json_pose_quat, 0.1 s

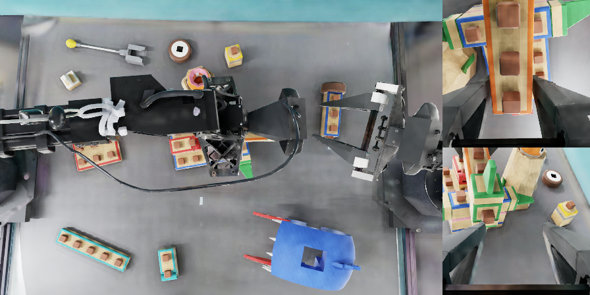R 99 -199 187, 28 88 -38, 95 -19 26, 47. L 83 -26 148, 6 -5 -100, -100 -6 -5, 31. Camera -13 -23 721, 12 0 -99, 2 -100 0
{"right": {"position": [0.099, -0.199, 0.187], "rotation": [0.264, -0.592, -0.581, -0.492], "gripper": 0.047}, "left": {"position": [0.083, -0.026, 0.148], "rotation": [0.000, -0.728, 0.685, -0.038], "gripper": 0.031}}

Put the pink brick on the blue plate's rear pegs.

{"right": {"position": [0.108, -0.226, 0.191], "rotation": [0.203, -0.657, -0.557, -0.466]}, "left": {"position": [0.088, -0.038, 0.156], "rotation": [-0.008, -0.739, 0.672, -0.041], "gripper": 0.000}}
